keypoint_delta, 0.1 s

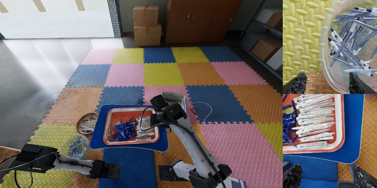R 85 606 272, -8 96 26, 99 10 -4, 62. L -649 912 125, -7 98 17, 56 -10 82, 51. Camera 862, -2 77 64, 100 2 0

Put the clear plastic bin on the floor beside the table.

R500500500505500499496499500 L505525495495497511488500505
